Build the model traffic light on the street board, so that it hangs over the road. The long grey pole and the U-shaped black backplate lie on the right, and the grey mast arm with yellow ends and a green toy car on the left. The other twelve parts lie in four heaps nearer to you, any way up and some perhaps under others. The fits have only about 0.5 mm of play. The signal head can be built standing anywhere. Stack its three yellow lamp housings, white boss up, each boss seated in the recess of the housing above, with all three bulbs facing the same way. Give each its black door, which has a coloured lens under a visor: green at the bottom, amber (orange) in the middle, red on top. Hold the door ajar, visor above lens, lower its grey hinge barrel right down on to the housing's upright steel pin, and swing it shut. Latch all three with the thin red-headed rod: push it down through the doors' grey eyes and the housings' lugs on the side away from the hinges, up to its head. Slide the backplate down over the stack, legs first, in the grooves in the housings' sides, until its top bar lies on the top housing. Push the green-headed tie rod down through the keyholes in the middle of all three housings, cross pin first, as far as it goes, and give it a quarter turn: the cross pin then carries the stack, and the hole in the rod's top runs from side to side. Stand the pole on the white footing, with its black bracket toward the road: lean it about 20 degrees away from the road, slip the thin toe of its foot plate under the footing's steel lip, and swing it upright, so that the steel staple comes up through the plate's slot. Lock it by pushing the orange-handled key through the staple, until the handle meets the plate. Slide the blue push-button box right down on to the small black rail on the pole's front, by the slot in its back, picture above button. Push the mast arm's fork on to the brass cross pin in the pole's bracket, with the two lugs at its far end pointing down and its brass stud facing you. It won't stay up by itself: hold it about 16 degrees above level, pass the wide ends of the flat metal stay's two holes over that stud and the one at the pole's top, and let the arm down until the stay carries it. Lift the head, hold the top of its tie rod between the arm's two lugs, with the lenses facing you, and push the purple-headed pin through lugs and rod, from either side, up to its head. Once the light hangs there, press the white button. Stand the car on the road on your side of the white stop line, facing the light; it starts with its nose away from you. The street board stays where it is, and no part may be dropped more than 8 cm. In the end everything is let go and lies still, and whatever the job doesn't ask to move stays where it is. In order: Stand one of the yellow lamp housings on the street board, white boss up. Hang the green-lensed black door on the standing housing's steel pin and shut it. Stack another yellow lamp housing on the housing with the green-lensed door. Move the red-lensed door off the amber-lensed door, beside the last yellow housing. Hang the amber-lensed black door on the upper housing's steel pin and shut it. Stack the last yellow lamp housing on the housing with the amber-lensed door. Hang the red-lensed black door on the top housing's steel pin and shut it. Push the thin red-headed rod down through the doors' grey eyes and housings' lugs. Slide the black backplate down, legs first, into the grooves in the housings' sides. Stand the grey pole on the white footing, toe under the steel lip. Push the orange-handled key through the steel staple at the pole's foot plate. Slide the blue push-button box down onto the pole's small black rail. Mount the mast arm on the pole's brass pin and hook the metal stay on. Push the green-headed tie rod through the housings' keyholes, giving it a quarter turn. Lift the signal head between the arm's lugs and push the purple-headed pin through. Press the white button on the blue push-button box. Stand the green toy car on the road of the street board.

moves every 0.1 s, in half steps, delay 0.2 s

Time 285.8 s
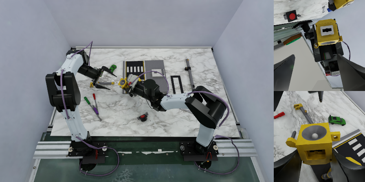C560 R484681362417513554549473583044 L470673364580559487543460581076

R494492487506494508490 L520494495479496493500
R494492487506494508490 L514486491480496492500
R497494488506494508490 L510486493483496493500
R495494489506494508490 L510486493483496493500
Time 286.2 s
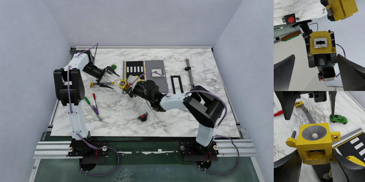C560 R484682362417513554549473583044 L472677366580558483544464582076

R494492492503496507490 L509486491483496493500
R494490496503496507490 L508488489481496494500
R496486500503498505490 L506492490484498494500
R498490501 L505496493488498497500
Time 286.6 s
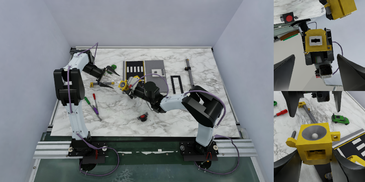C560 R484682360415511552547472584044 L473676365581556482542465584076

L505498496
R504502503 L503498496
R504502503
R504502503
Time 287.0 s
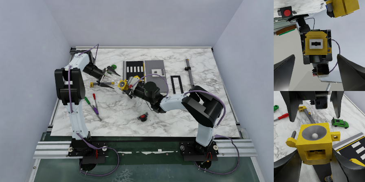C560 R483681360415509551547472584044 L474675365582553480541470586076

R504502503
R504502503
R503502501
R503502501
R503502501
R503502501
R503502501 L509510505505498502500
L519520511510496502500
L532526507510496502500
L539522503512498501500
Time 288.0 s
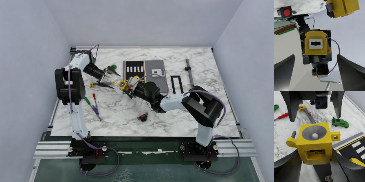C560 R483681360415509551547472584044 L474677365582554480540471587076

L536508496511500499500
L530500492508500498500
L516494497508500498500
L509490500506500499500
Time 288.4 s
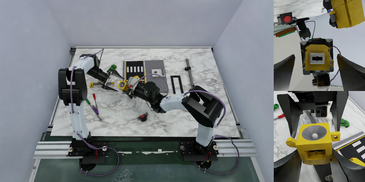C560 R483682360415510551547472584044 L480682363581555480541471586076

L504488505508498498500
L503488505508498498500
L502488504508500498500
L502486504507500497500
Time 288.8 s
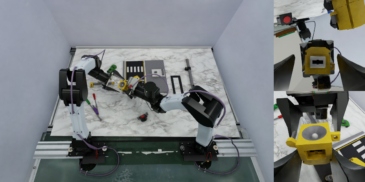C560 R483682360415510551547472584044 L481682363581555480541471587076

L503488501505500497500
L503490501
L501494502
hold
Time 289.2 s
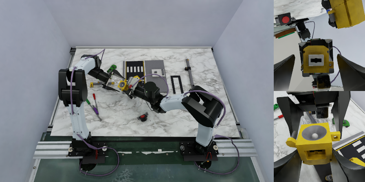C560 R483682360415510551547473584044 L481681363582555481541469586076

hold
hold
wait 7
L500504500500500500460
L500502500500500500460
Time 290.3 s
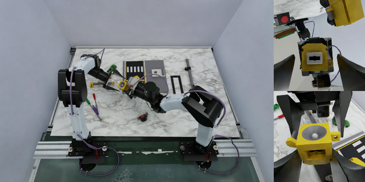C560 R483682360415510551547473584044 L481680363582555482540468586076

L500502500500500500460
L500502500500500500460
L500502500500500500460
L500502500500500500460
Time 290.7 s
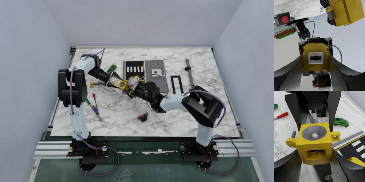C560 R483682360415510552548472583044 L481680363582555482541468586044

hold
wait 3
R500500500500500500514
R501500502499500498514
R501498502499500498514
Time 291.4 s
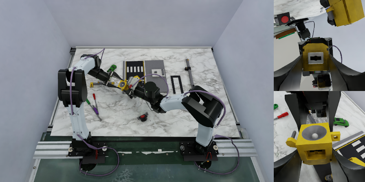C560 R483682360415510552548472583044 L481680363582555482541468586044

R500500500
R500506500
R498512501
R517510494
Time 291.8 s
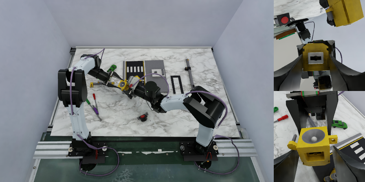C560 R484679360415508552548472583057 L481680363582555482541467585044

R534510483496502495500
R549508474496502495500
R558508469496500495500
R558508463479500499528 L495502489506506522490
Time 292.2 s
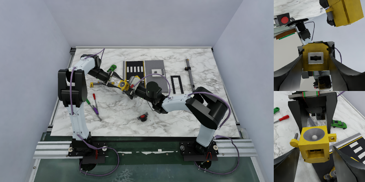C560 R487678357415508552548472583057 L481680363582555482541467585044

R558508454462498503528 L491502482517514543490
R575484444440496523520 L490490478535520567490
R596464436425496539500 L488468484551524582490
R607462459423498553500 L484444499567520588490
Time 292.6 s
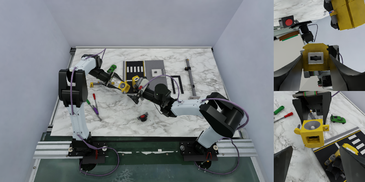C560 R496672351414507551549482585085 L481683361574564478549471582044

R600464481426498563500 L478434519574514588490
R570516520430498558500 L471438536577504589490
R547560546436498551500 L464440553577498589490
R518598560444500536500 L463440569580490588490
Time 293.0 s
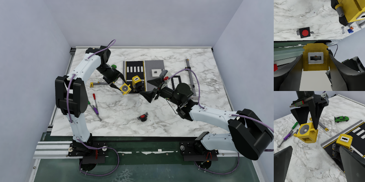C560 R515660349416495554552522583085 L484674357543590494571471564044

R501622562453502523500 L464430582583484584490
R491620549463502511500 L473428591585480579490
R486612545471502501500 L484422599589478573490
R488566535485502501500 L498428601584478564490
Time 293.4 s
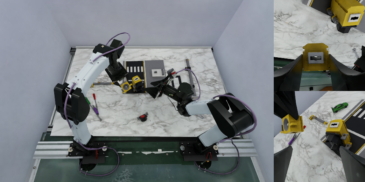C560 R518678358418500557549551571085 L484669361507598520583483553044

R491528531 L508438603581478556490
R495508522 L519458602574478551490
R496508520 L526474599567480547490
R498514519 L531482587560482542490
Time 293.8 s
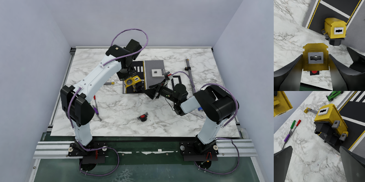C560 R516684360418503557549555567085 L490664368483586547587491549044

R497518517 L535482576556486533490
R498518514 L531480567552488524490
R499516507 L526480558546488518490
R499508503 L520480555541490511490
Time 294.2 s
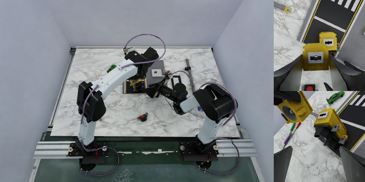C560 R516685362418503558549555567085 L498670373469575558588500547044

L516484552537490507490
L508484547533490504490
L501486544530490503490
L492492535527490505490
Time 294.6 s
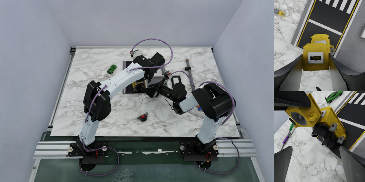C560 R516686362418503558550555567085 L502673375467571562589501546044

L484500528521490507490
L484496526521490507490
L485496520516492506490
L485496519513492505490
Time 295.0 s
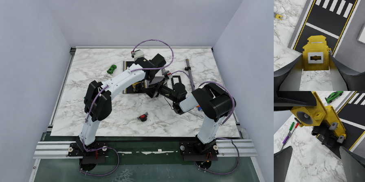C560 R516686362418503558550555567085 L503674377466567566588499547044

L486496518512492503490
L485496519511492504490
L486496518511492504490
L487496515511494504490
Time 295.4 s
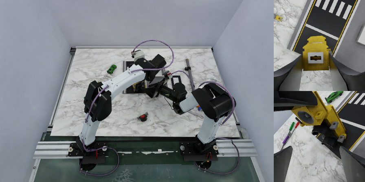C560 R516686362418503558550555567085 L502674377465566566588499547044

L490496512509494505490
L490494512506496504490
L492494506
L494494505
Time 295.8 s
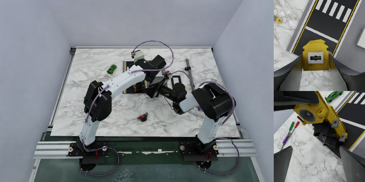C560 R516686362418504558550555567085 L502674378464564568587498549044

L494494505
L494494505
L495494504
L495494504
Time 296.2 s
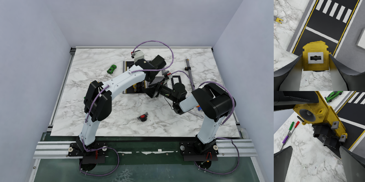C560 R516686362418504558550556567085 L502674378463564568587498549044

L499494503
L501494502
L503494501
L503494501
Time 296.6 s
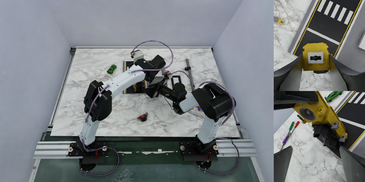C560 R516686362418504558550556567085 L501674379462563568587499549044

L503494501
L504494503
L504494503
L504494503
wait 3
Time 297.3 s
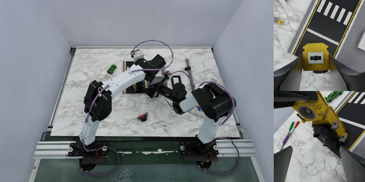C560 R516686362418504558550556567085 L501673379462563568587498549044

hold
L496502497500494500490
L493502495499488503490
L493502495501486502490
L494502496501484502490
L493502495500486500490
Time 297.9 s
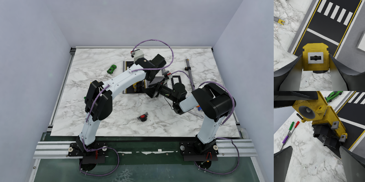C560 R516686362418504558550556567085 L501673379460563567586499552044

L496500497502486499490
L499500498502488499490
L503500501504490498490
L502502499502494499490
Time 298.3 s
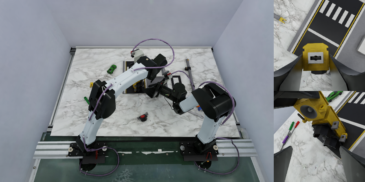C560 R516686362418504558550556567085 L501673380457563565583499556044

L498502496
L498500496
hold
hold
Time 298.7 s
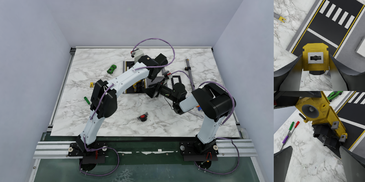C560 R516686362418504558550556567085 L501674380456563564582498558044

L501502497
L501506497
L501510497
L501514497
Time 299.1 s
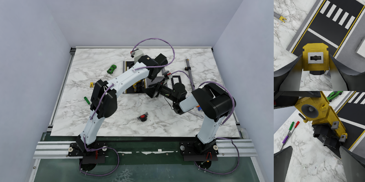C560 R516686362418504558550556567085 L501674380456563564581497559044

L501516497
L501518497
L501516497
L503514496
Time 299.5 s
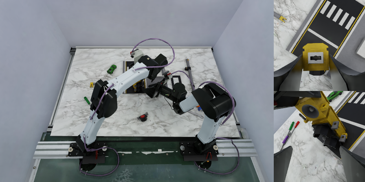C560 R516686362418504558550556567085 L501674380455563564581498559044

L503512496
L503512496
L501512497
L501512497
L501510497
L501506497
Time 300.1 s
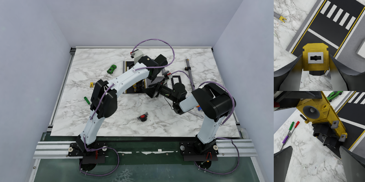C560 R516686362418504558550556567085 L501675380455562564581498559044

L501506497
L501506497
L501506497
L501506497
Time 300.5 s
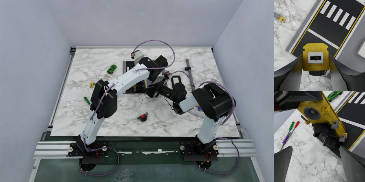C560 R516686362418504558550556567085 L501675380455561565581498559044

L501506497
L501504497
L501504497
L502504499
L502504499
R521488525513514494500 L501500497500500500518
R543476548525528488500 L500498500501500502518
R580470577535546481500 L499494498501498502517
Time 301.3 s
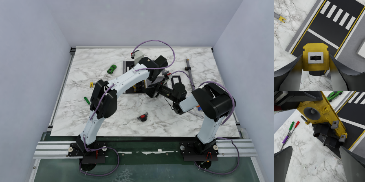C560 R516686362418504558550555567085 L501675380455561565581497559044

R612462597543558475500 L499486503
R624472595539560470500 L497482504
R624484586532558469500 L498478505
R596500560519542475500 L497472495
